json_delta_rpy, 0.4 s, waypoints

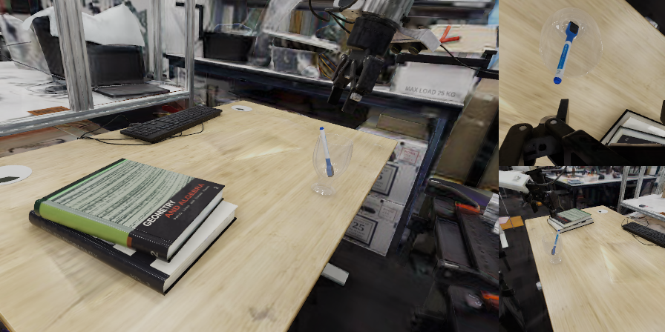R 417 -62 216, 15 17 -97, -48 87 7, 87. Camera 332 553 346, 36 -83 -43, -89 -44 11

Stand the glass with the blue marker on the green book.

{"arm": {"position": {"x": -34.4, "y": -21.3, "z": -12.2}, "rotation": {"roll": -1.3, "pitch": -0.4, "yaw": 1.9}}}
